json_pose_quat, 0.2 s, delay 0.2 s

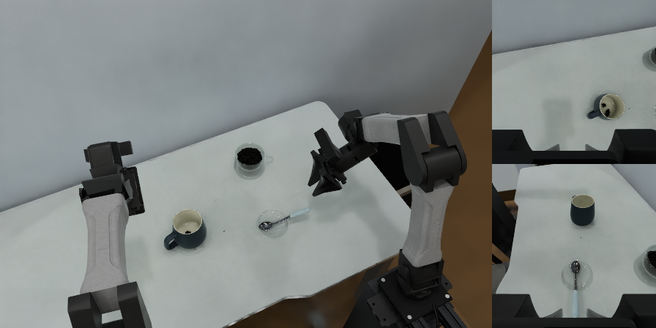R 344 -261 153, 16 80 -58, 98 -22 -4, 32. L 414 205 286, 54 -13 -83, -23 -97 1, 34. Camera -173 213 1175, 53 -27 -80, -46 -89 0
{"right": {"position": [0.344, -0.261, 0.153], "rotation": [0.297, -0.700, -0.550, -0.346], "gripper": 0.032}, "left": {"position": [0.414, 0.205, 0.286], "rotation": [0.037, 0.951, -0.111, 0.286], "gripper": 0.034}}

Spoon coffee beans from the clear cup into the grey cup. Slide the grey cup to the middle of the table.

{"done": true}
